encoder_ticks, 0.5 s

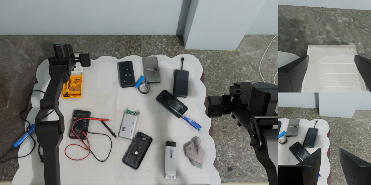R joints 1 69 73 -44 0 -1, 349 -278 296, 77 0 -64, 2 -100 2, 27. L joints 5 157 133 -16 0 -1, 694 336 27, 76 7 -64, 9 -100 0, 70. Camera 44 8 924, 45 0 -89, 0 -100 0
2060,2830,2882,1547,2053,2034,27,2100,3833,3565,1864,2043,2041,70

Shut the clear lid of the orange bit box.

2060,2830,2882,1547,2053,2034,27,2098,3832,3573,1848,2044,2043,71
